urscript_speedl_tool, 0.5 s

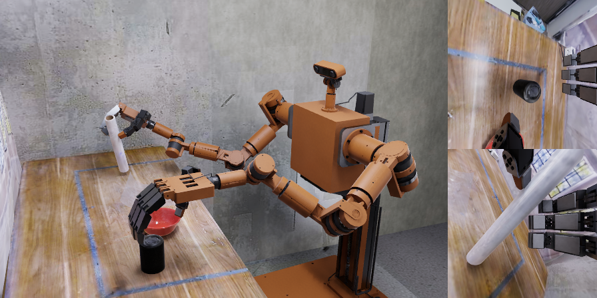R -485 675 2032, -25 70 -66, 84 -19 -51, 25, tips -137 -50 132, -148 -105 126, -101 -112 118, -75 -133 107. L -166 730 1346, 3 98 17, -34 17 -93, 121, tips -132 38 143, -217 178 106, -191 209 105, -162 233 93. Base. Camera 899, 0 34 94, 100 0 0

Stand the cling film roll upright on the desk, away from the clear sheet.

speedl(in_tool([0.007, -0.023, -0.029, -0.04, -0.26, 0.08]), a=5) # right
rq_move(192) # right
set_thumb([0.003, -0.001, 0.000]) # right
set_index([0.000, 0.000, 0.000]) # right
set_middle([-0.006, -0.006, 0.007]) # right
set_ring([-0.011, -0.011, 0.005]) # right
speedl(in_tool([0.000, 0.000, 0.000, 0.00, 0.00, 0.00]), a=5) # left
rq_move(0) # left
set_thumb([0.000, 0.000, 0.000]) # left
set_index([0.000, 0.000, 0.000]) # left
set_middle([0.000, 0.000, 0.000]) # left
set_ring([0.000, 0.000, 0.000]) # left
set_base([0.000, 0.000, 0.000])
